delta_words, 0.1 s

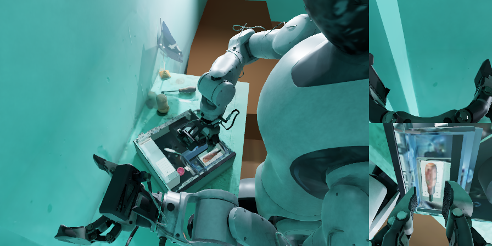R 79 719 451, -6 97 -25, -57 17 81, 34. L -185 378 148, -97 -17 16, 16 0 99, 121. Camera 857, 0 79 62, 100 0 0

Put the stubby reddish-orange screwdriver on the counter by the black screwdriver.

R right 2 down 3 near 5 ccw 1 tipright 1 close 1 L right 0 tipaway 0
